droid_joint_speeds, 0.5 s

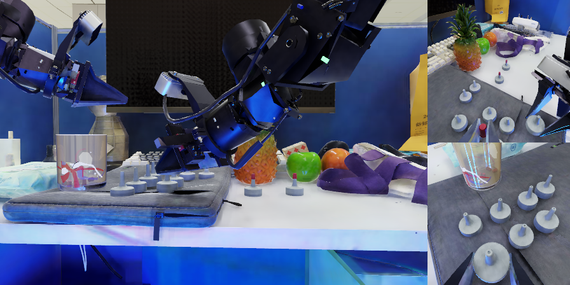R joints 36 114 62 22 -18 -10, 404 44 67, 49 71 -50, 82 -57 -1, 32. L joints -4 106 69 6 55 26, 460 130 169, 43 -86 -29, -89 -46 4, 8. Camera -25 -14 116, 100 -1 -3, -1 -100 0

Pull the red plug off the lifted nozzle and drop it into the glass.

[0.14, 0.20, -0.03, 0.24, 0.30, 0.17, 1.00, 0.23, 0.07, 0.09, -0.24, -0.18, 0.20, 1.00]
